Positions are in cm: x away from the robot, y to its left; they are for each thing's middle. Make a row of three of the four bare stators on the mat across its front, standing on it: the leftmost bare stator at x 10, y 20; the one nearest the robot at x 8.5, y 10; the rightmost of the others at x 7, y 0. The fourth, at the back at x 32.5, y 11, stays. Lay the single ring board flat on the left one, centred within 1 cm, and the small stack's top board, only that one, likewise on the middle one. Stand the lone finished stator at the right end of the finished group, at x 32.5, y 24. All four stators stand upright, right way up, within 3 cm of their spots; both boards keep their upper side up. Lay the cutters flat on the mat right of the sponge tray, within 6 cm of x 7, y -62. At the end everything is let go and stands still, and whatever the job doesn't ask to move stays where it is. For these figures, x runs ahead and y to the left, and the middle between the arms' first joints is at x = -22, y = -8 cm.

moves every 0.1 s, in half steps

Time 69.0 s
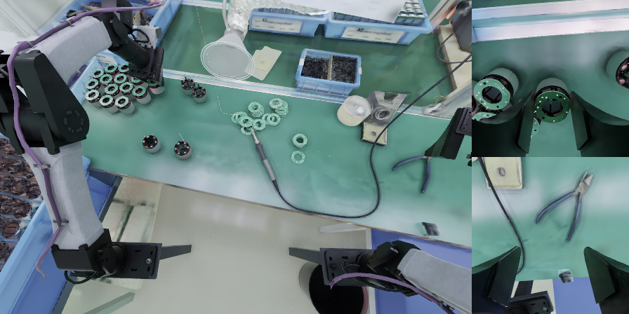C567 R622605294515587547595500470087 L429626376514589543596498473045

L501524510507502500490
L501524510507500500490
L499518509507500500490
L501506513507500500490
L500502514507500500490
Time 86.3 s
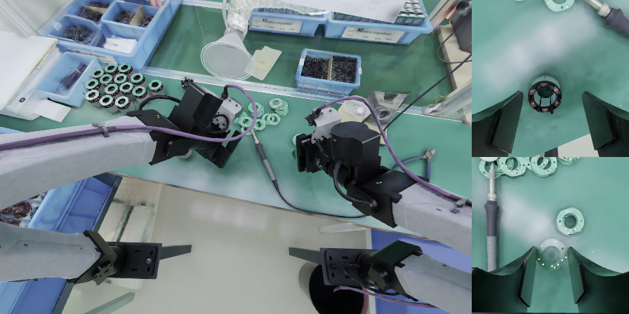C567 R544626310474560576595501532042 L484623312538582543576499435080

L490408494495488504500
L480416487490480508500
L469422482488474511500
L455428481487470513500
L441428481489468514500
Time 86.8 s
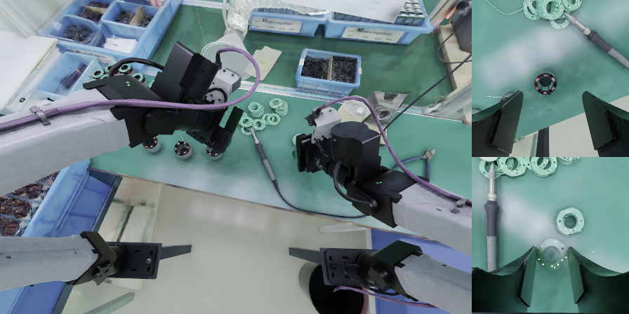C567 R544626310474560576595501532042 L484604312536581545581496442080

R501488498 L425436480490468515500
R500476500 L413444480491466513500
R482456503500494500490 L395464482491464513500
R461438508502488501490 L386478482491464513500
R447432511503486502490 L388488483491468513500
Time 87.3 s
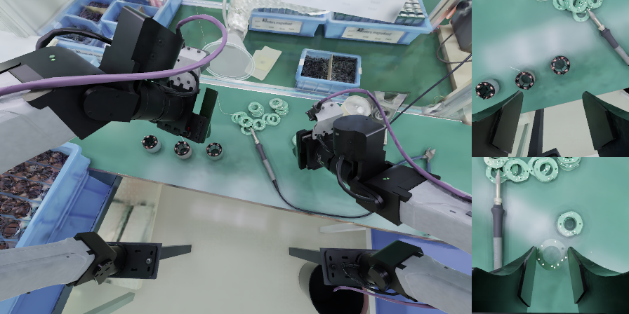C567 R542620310473560576594501533042 L471592311528582550590495457080

R429450504500482500490 L386502477490468515500
R419468500498482499490 L386516474488470516500
R413480502497482498490 L387524473486470515500
R413496506497486498490 L389522474487472513500
R414502509497488498490 L392518471487472513500
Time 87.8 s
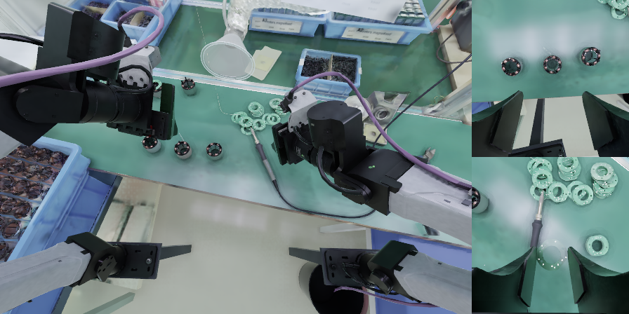C567 R525614310461559571588501547042 L452591309517583554597495476080

R413502510498490499490 L395516471488474511500
R410496514500490500490 L398516470486478510500
R408494517502490501490 L399520469485478509500
R407494519503490502490 L405520467485480509505
R405496518503490502490 L408520465483482508505
